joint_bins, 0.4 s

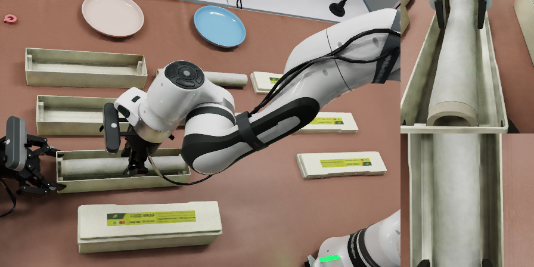R joints 29 33 31 -118 -24 152 -16, 293 21 60, 0 15 -99, 100 3 0, 47. L joints 51 79 -55 -160 -2 202 111, 289 170 31, 3 -87 -49, -100 -4 0, 81. Camera -113 183 892, 48 -36 -80, -17 -93 32

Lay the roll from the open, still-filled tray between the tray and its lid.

131 132 125 130 126 130 129 135 128 128 128 128 128 128 128 115
